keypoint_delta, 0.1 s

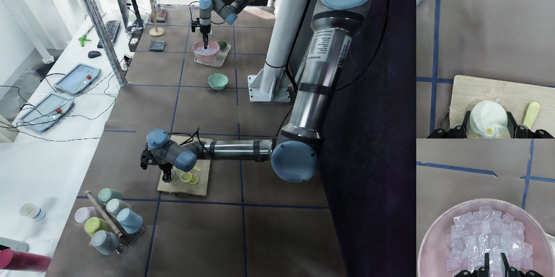R -20 912 1455, 0 100 0, -9 0 100, 21. L -187 952 447, 0 100 0, -1 0 100, 58. Camera 1010, 0 82 57, 100 0 0

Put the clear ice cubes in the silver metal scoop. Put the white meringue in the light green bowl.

R499463508498499519501500479 L521460558501500459501500539
